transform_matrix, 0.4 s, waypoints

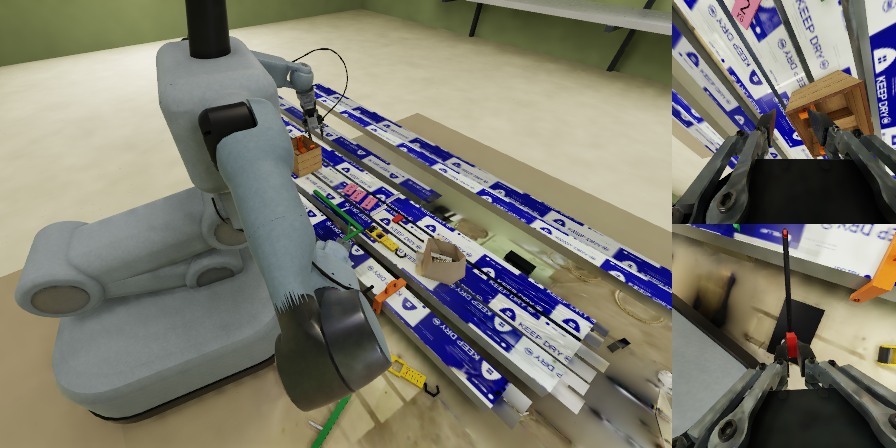R 148 -193 144, 11 27 -96, 62 -77 -15, 12. L 397 529 258, 20 5 -98, -95 24 -18, 45. Camera -43 -671 973, 29 64 -71, 91 -41 0
right matrix: 0.775 0.622 0.111 0.148 0.578 -0.769 0.271 -0.193 0.254 -0.146 -0.956 0.144; gripper: 0.012
left matrix: -0.227 -0.953 0.200 0.397 -0.969 0.241 0.053 0.529 -0.099 -0.181 -0.978 0.258; gripper: 0.045

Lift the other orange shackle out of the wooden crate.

right matrix: 0.927 0.340 0.156 0.123 0.333 -0.940 0.074 -0.277 0.172 -0.017 -0.985 0.087; gripper: 0.000
left matrix: 0.169 -0.986 0.000 0.368 -0.976 -0.168 0.140 0.643 -0.138 -0.024 -0.990 0.257; gripper: 0.046
